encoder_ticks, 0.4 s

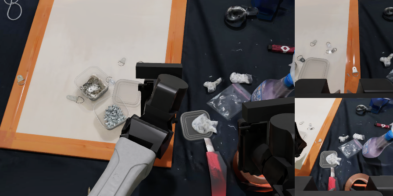R joints 5 89 72 -27 0 0, 410 -194 163, 71 6 -70, 9 -100 1, 28. L joints -29 136 114 -21 -17 -17, 549 -27 66, 75 -8 -66, -8 -100 3, 13. Camera 217 13 836, 42 -2 -91, -4 -100 0
2105,3062,2871,1736,2050,2046,28,1723,3595,3342,1805,1858,1853,13

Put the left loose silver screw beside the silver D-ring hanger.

2105,3062,2871,1736,2050,2046,28,1713,3473,3242,1809,1854,1844,13
